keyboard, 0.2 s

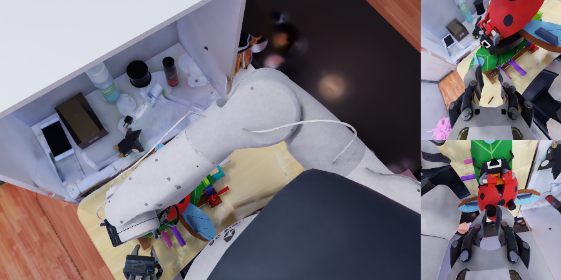R -123 898 102, 8 99 13, -41 -9 91, 18. L -175 979 -2, -4 45 89, 98 21 -6, 32. Camera 1150, 0 95 30, 100 0 0

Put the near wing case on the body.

R> x18
